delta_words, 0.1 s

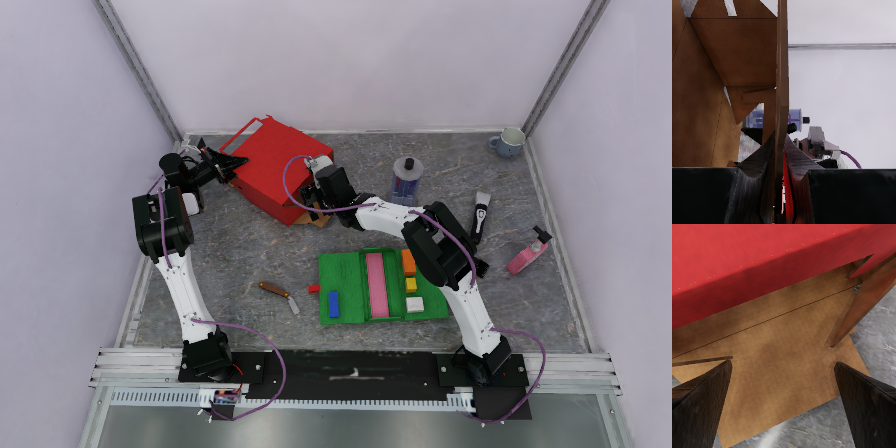R -68 923 610, -39 59 71, 86 -3 51, 85. L -292 845 697, 76 1 65, 2 -100 -1, 2. Camera 970, -3 87 50, 100 4 0

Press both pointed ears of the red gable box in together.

R left 2 down 6 away 3 ccw 3 tipleft 1 open 1 L right 0 tipaway 0 close 2
